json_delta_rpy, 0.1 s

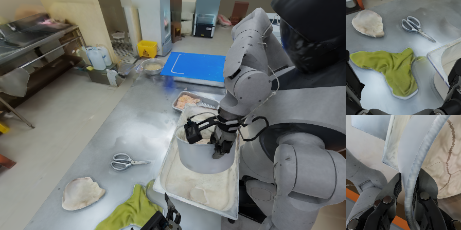R 208 240 327, 3 37 -93, 41 -85 -33, 10. L 352 449 234, 89 -36 -29, -37 -93 2, 121. Camera 252 495 773, 25 -62 -75, -93 -38 0

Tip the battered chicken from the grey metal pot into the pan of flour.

{"right": {"position": {"x": 2.0, "y": 8.9, "z": 1.7}, "rotation": {"roll": 4.6, "pitch": 3.2, "yaw": -3.2}, "grip": 0.00}}
